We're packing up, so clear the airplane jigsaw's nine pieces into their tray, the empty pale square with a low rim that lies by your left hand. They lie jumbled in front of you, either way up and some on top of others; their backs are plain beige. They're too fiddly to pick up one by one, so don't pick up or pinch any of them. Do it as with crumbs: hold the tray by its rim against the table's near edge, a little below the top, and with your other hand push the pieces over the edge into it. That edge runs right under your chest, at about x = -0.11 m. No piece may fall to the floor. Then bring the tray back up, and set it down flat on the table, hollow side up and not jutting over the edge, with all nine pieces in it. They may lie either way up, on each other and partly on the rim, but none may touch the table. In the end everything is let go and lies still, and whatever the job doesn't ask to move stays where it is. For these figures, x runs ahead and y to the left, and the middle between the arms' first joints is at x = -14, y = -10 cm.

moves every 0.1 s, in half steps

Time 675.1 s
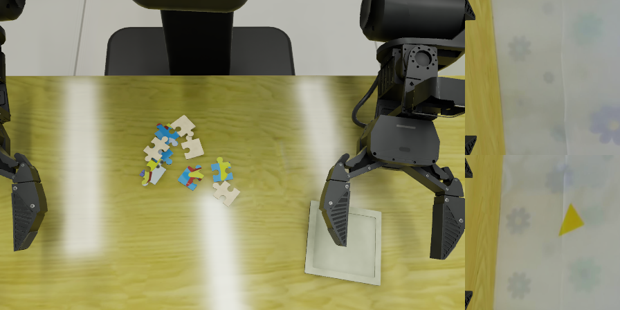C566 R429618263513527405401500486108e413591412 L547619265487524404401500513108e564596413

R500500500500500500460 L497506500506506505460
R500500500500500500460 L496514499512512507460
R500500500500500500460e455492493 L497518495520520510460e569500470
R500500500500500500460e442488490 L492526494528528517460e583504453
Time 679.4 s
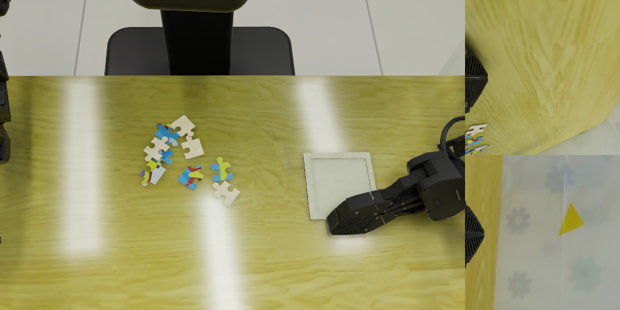C566 R429618263513527405401500487000e398587408 L540647289415546475447423535000e602590381

L501504587
L500504591
L501504590503498500500
L503504586501494498500
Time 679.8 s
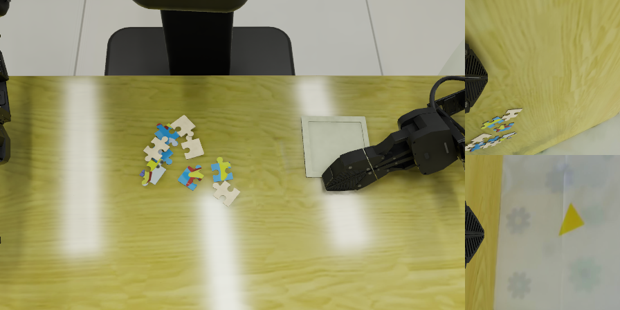C566 R429618263513527405401500487000e398587408 L539647306415546474447423535000e599583398

L505504588501486498500
L507504592504480498500
L505504588504478498500
L503504584502478497500
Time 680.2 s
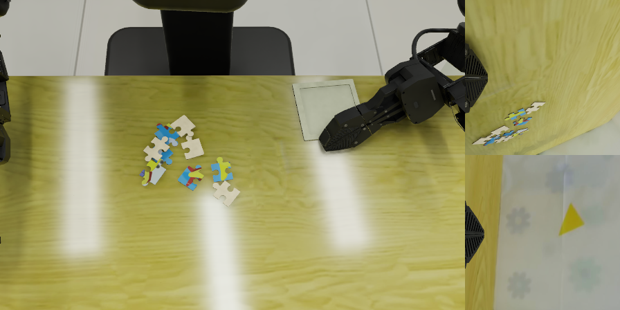C566 R429618263513527405401500487000e398587408 L540647323420546462443423527000e588574417

L501504567503484500500
L499504550503488500500
L501494521501494498500
L501486506
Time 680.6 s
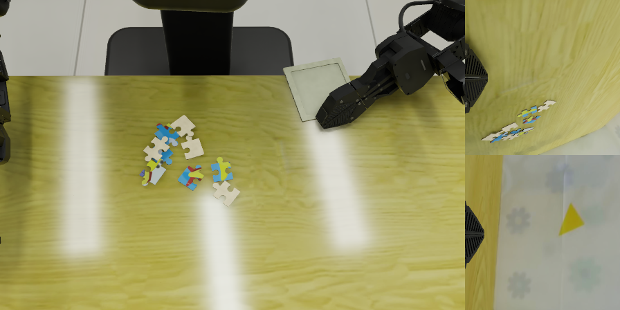C566 R429618263513527405401500487000e398587408 L540646331423547457441422522000e581567426

L504476495
L502474497
L501484498
L501494498
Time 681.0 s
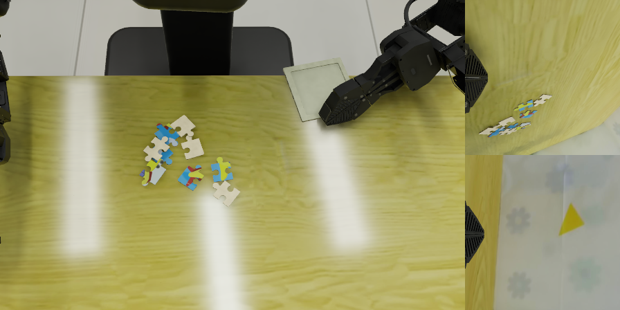C566 R429618263513527405401500487000e398587408 L540643330423547457441423522000e581565426

hold
hold
L509496515502496504529
L517496534505494509529
L530498562510490516524
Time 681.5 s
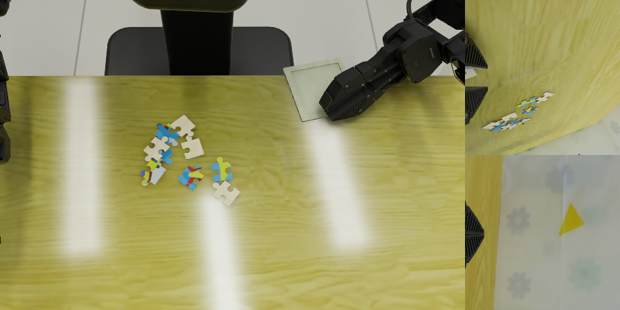C566 R429618263513527405401500487000e398587408 L542641335421544456445419519022e579562428

L540498579512486520510
L545500591516482522500
L547498593517482524500
L547500593516482522500e503462505
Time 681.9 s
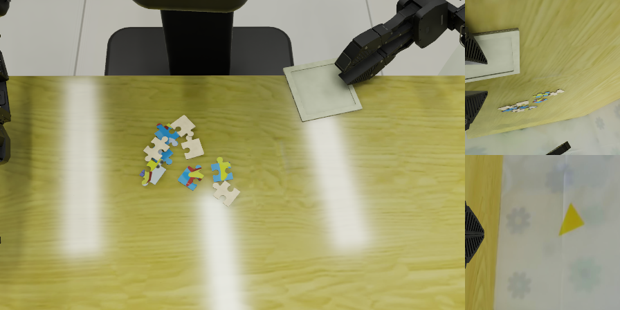C566 R429618263513527405401500487000e398587408 L551640353420534450458409505028e576555431

L547500590513484523500e510468500
L533512574511486529500
L525524553505484532500
L513538523498484539500
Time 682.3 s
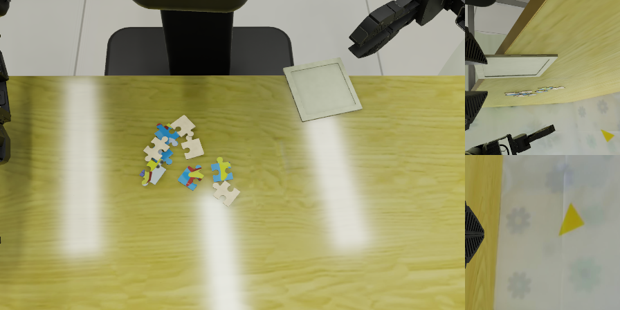C566 R429618263513527405401500487000e398587408 L557642366420519443480402497028e578557430

L507548508492484542500
L491540488494490531500
L479530481497494520500
L474512477497498510500
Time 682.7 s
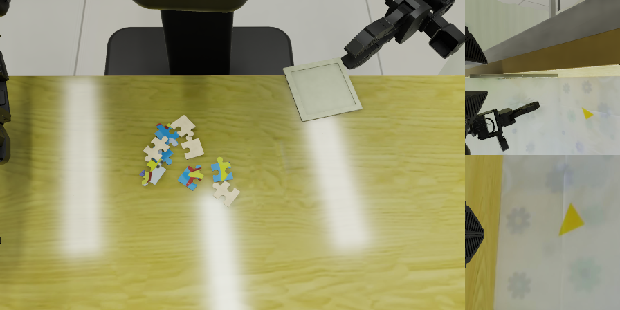C566 R429618263513527405401500487000e398587408 L555649364422501437499400500028e578571425

L470506477e504506495
L475498480e507496498
L477498487
L488500493
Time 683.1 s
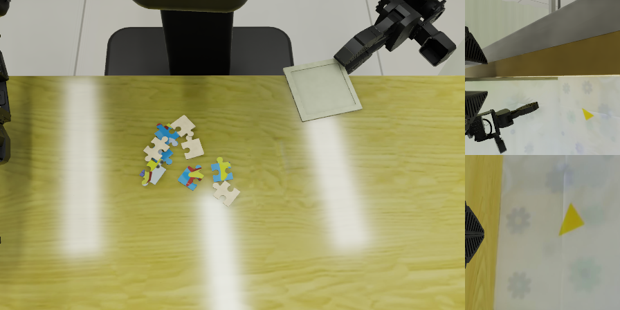C566 R429618263513527405401500487000e398587408 L551649361422500437500400500028e579572424

L495498496
hold
hold
R519508502504496495500 L498500499500500500471
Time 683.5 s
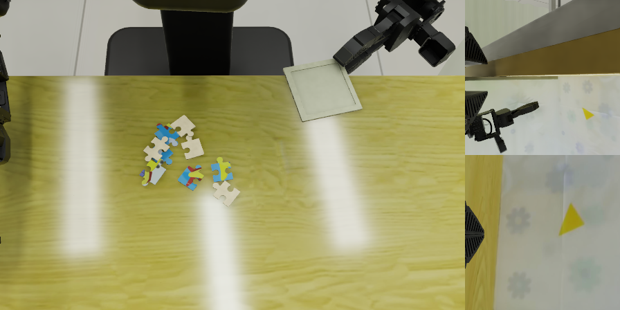C566 R430619263513527405401501486000e398588408 L550649361422500437500400500024e579572424

R539516502508492493500 L498500499500500500471
R574528502514486485500 L500500500500500500480
R600534502516480480500
R611538514520476475500
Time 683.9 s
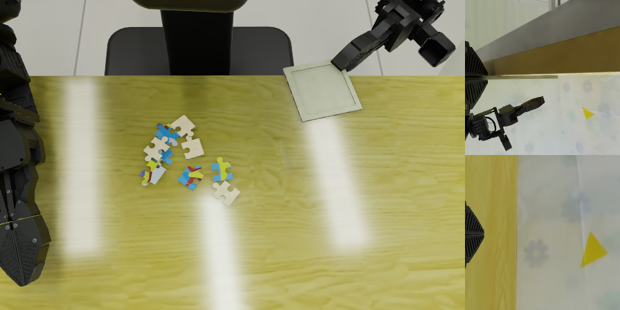C566 R445626265527536411404514476000e398591404 L550649361422500437500400500004e578572425

R611542526525474474500
R604540546527474473500 L499490502
R598534559525472471500 L496480502
R589536575528472471500 L479482514499502502497
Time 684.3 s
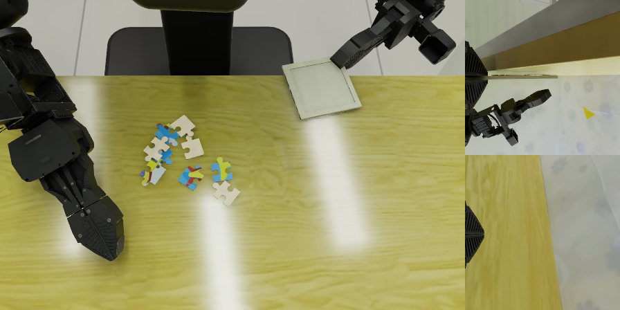C566 R467634276553543427416540463000e398593402 L549647361422501437500400500004e578570426

R583536583529472472500 L462492526499506502497e499484507
R576534585528472471500 L437496542499510502497e494482511
R571534584527472473500 L421496552500512500497
R552528564520480480500 L414496557502512501497
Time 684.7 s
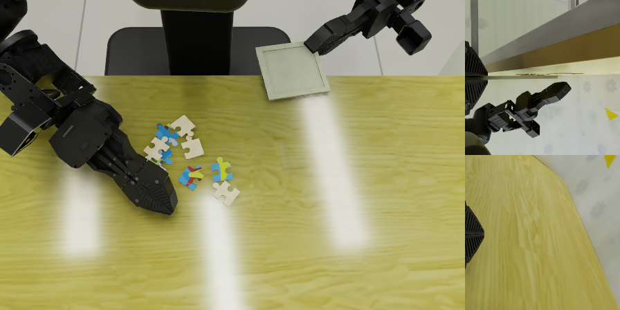C566 R483641293574543448434563459000e396592401 L536647370418501443499400500004e576567428

R536518541515486487500 L416496556500512503497
R520508520508494493500 L415496553499512502497
R505502504 L417496551499512502497
L418502537499510502497e490502503
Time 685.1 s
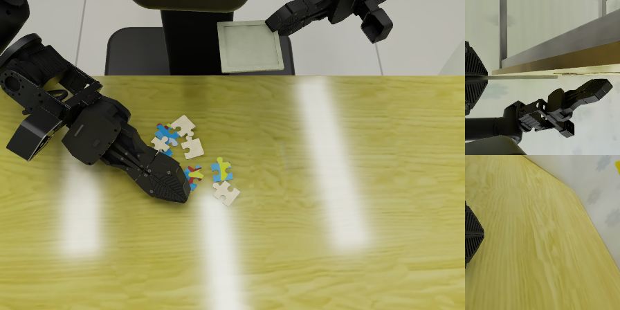C566 R486643297578542453439568459000e396593400 L519647381413501451499400500004e570566431

L420510521499508502497e493510499
L417518506500506503497
L415524489499504502497
L428520484
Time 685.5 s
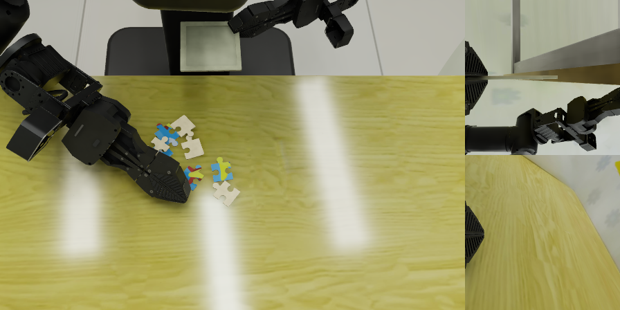C566 R486643297578542453439568459000e396593400 L502651382411500454500400500004e567570430

L445516485499502502497e499528489
L471510485e515518487
L488500486
L497498490
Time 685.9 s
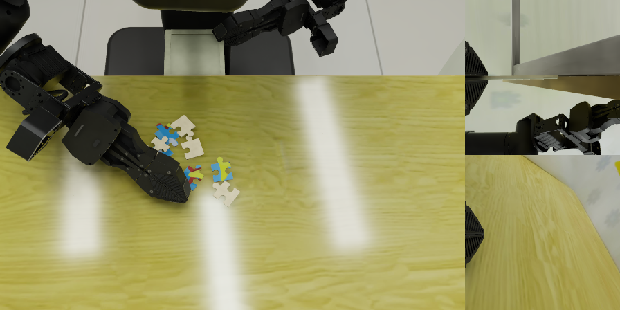C566 R486643297578542453439568459000e396593400 L496653379411500455500400499004e567573429

L499498494
hold
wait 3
R500506500
R500512500
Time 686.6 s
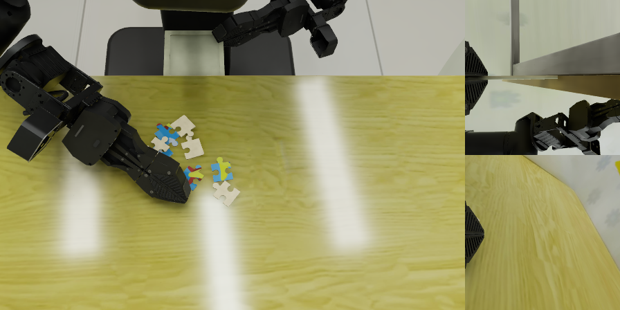C566 R486643297578542453439568459000e396593400 L496653379411500455500400500004e567573429

R500510500
R501508498
R501510498
R500508500
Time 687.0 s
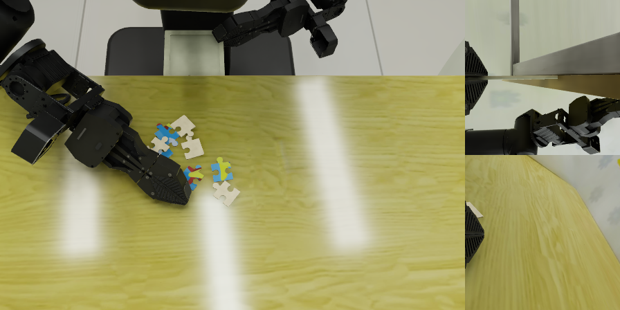C566 R487645297578542453439568459000e397593400 L496653378411500455500400500004e567573428

R498508499
R500512497
R501510498
R500500500
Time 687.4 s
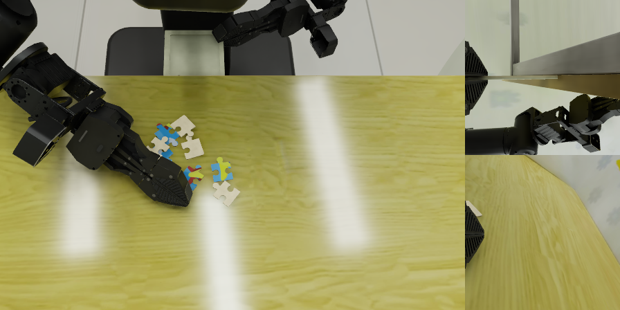C566 R487646296578541453440568459000e397594400 L496653378411500455500400500004e567573428

R500500500500500500500
hold
hold
hold
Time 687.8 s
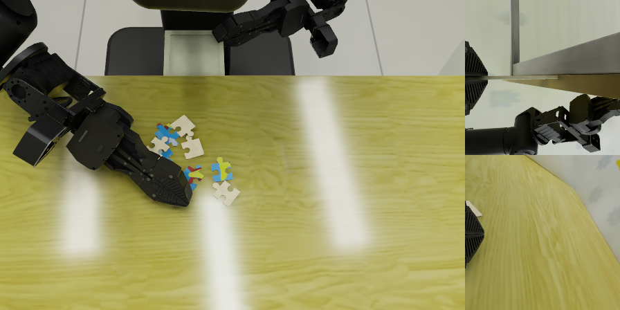C566 R487646296578541453440568459000e397594400 L496653378411500455500400500004e567573428

hold
R499502504 L502500504500502500497
R497504510502498501500 L505500507
R502504530 L506500505
R506502548503500502500 L508500503
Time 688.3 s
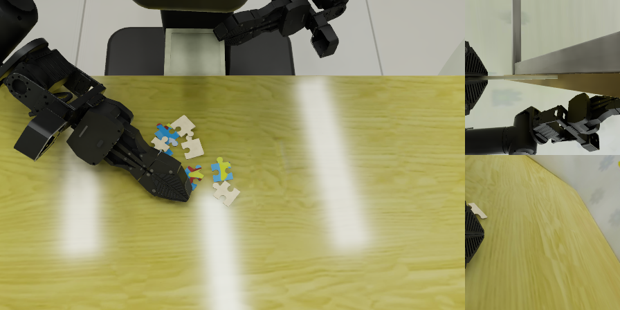C566 R487646299578541453439568459000e396591403 L497653379410499456501400500004e568573428

R514502577507500501500 L507502498e521500493
R518504593506498499500 L507502495e522502492
R517504589506498499500
R516504581507498498500
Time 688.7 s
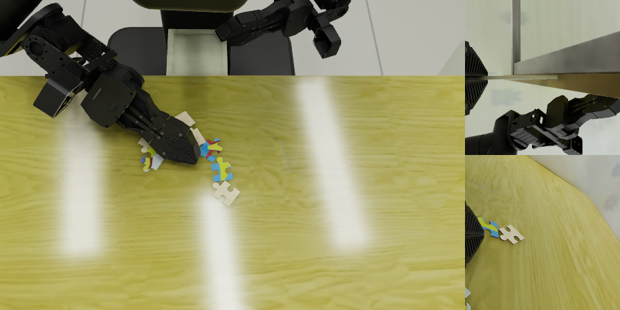C566 R490646315578542454440569461000e396582411 L498653379410499456501400500004e570574427

R508494545
R503486515
R501478511
R504476524
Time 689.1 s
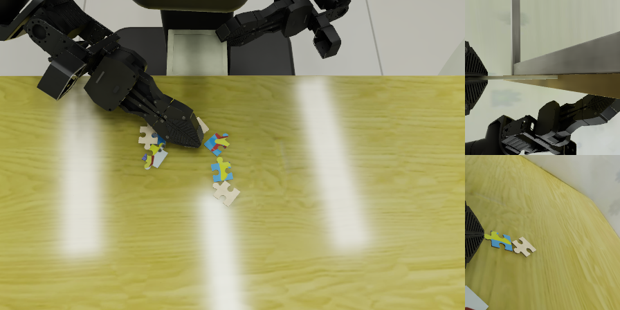C566 R491643320579543455440570461000e395577415 L498653379410500456500400500004e571574427

R515486565504496501500
R525496598506492499500 Le511500496
R529502619508490499500 Le512500494
R528504626508490499500
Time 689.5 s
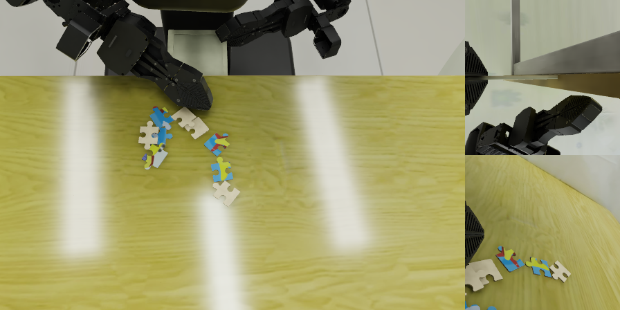C566 R495642339580544460441571460000e393567419 L498653378410500456500400500004e572574427

R519506609507494498500
R510512591507496498500
R503508551
R502504520
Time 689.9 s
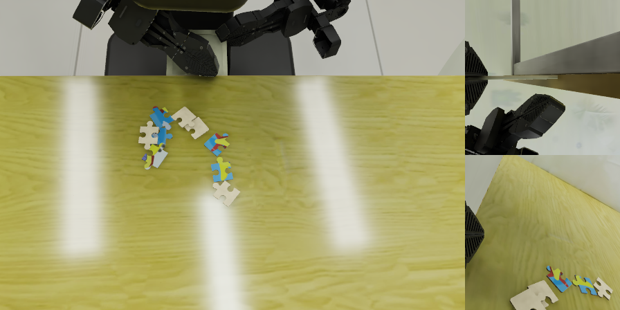C566 R497644353582545463443572461000e393560422 L498653379410500456500400500004e572574427

hold
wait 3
R486498469497502500500 L499500502
R472496438497506500500 L498500506
R454494393493508502500 L483500505
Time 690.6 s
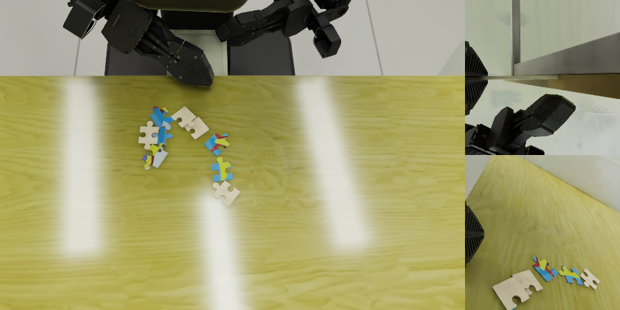C566 R494644345581544461442573462000e392563421 L497653379410500456500400500004e572574427

R444496370493510502500 L470498502
R438492355490512503500 L464498500
R438492355490512503500 L466498498
R442492363490510503500 L477498494
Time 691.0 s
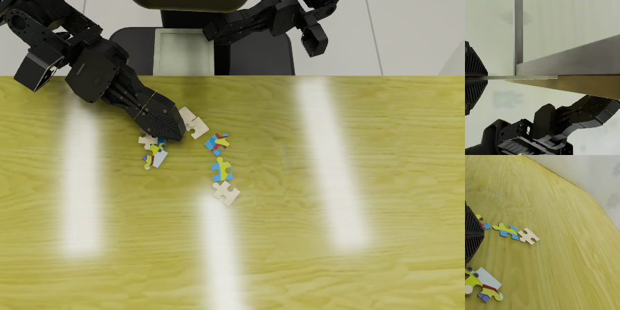C566 R482643319577543454439571464000e390573414 L491653379410500456500400499004e569575427

R446492371490510503500 L489498491
R462504412493508502500 L498498493e513504493
R478514447493504502500 L497498498e515502494
R492520481 L497498500
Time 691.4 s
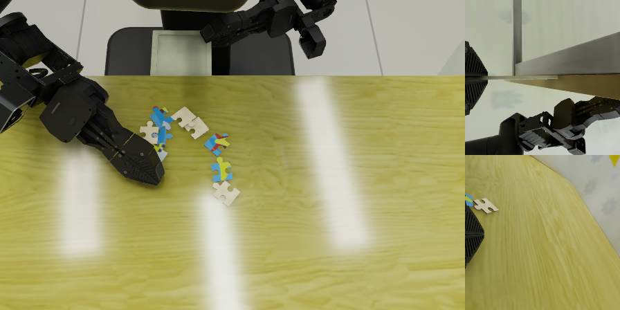C566 R476645303575542449437568464000e390581408 L490653378410500456500400500004e570575426

R498518496
R502512507
R503504510
R509502537504500498500
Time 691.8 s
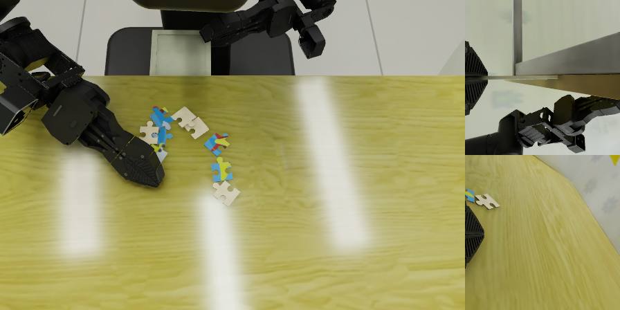C566 R476646305575542448437568463000e391581409 L490653378410500456500400500004e570575426

R514502560506500499500
R519504576506500499500
R523504581507500498500
R515494552507500498500
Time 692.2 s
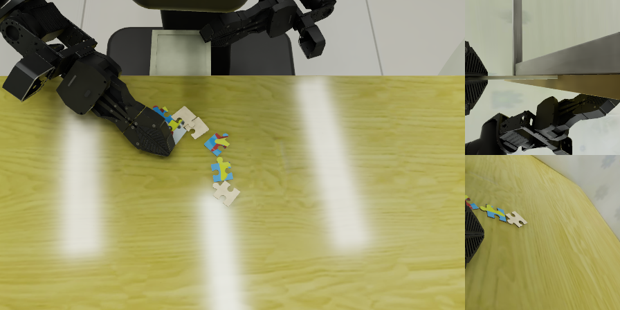C566 R480646318575543450437570465000e392573416 L490653378410500456500400500004e570575426

R504484518
R501478511e505480514
R506478522e505472519
R520488562504500498500
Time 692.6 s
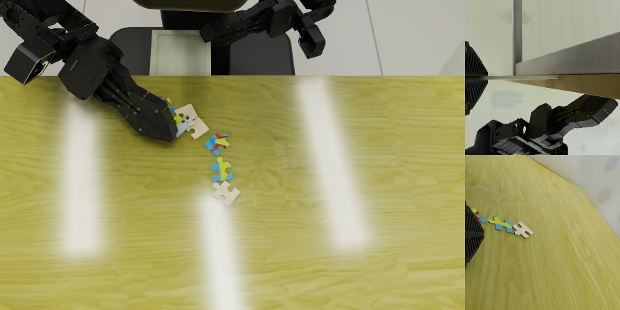C566 R481642323575543450437570465000e393568419 L490653378410500456500400500004e570575426

R533496594506498499500 Le511500496
R539504619510496497500 Le511500496
R537504621510496497500
R524510605508498499500
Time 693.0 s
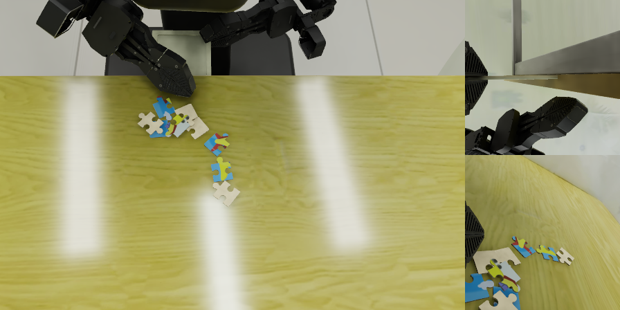C566 R488642344577544454439571466000e395556424 L490653378410500456500400500004e571576426

R512512588507500498500
R502510550
R501506518
hold
